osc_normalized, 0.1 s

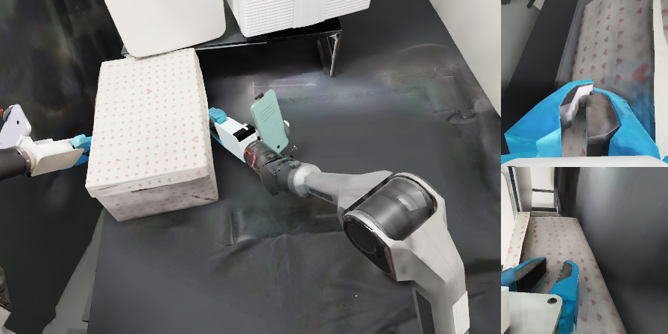R 563 76 82, 82 43 -38, -31 -24 -92, 29. L 543 356 57, 71 -40 -58, 20 -68 71, 0. Camera 4 -20 699, 55 1 -83, -7 -100 -7

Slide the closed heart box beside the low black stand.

[0.000, 0.000, 0.000, 0.000, 0.000, 0.000, 0.52, 0.000, 0.000, 0.000, -0.003, 0.005, -0.002, 1.00]
